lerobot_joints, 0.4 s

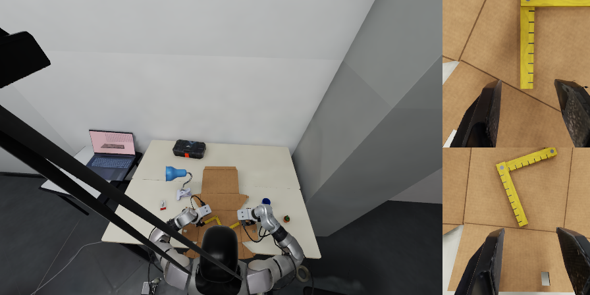R joints -47 -64 27 -22 9 33 78, 267 -111 125, 7 51 -86, 97 16 17, 46. L joints -54 52 -32 -26 -39 91 -30, 271 112 64, 20 -31 -93, -86 -51 -2, 45. Camera -79 -15 1034, 69 4 -72, 5 -100 0
{"right_j1.pos": -47.3, "right_j2.pos": -64.0, "right_j3.pos": 27.2, "right_j4.pos": -22.0, "right_j5.pos": 8.9, "right_j6.pos": 33.0, "right_j7.pos": 77.5, "right_grip.pos": 55, "left_j1.pos": -53.8, "left_j2.pos": 51.7, "left_j3.pos": -32.4, "left_j4.pos": -26.1, "left_j5.pos": -39.2, "left_j6.pos": 91.3, "left_j7.pos": -30.2, "left_grip.pos": 55}

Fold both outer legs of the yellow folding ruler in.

{"right_j1.pos": -65.0, "right_j2.pos": -56.4, "right_j3.pos": 52.8, "right_j4.pos": -14.5, "right_j5.pos": -2.3, "right_j6.pos": 32.4, "right_j7.pos": 80.7, "right_grip.pos": 55, "left_j1.pos": -55.2, "left_j2.pos": 52.6, "left_j3.pos": -34.5, "left_j4.pos": -23.8, "left_j5.pos": -44.7, "left_j6.pos": 90.9, "left_j7.pos": -26.3, "left_grip.pos": 54}
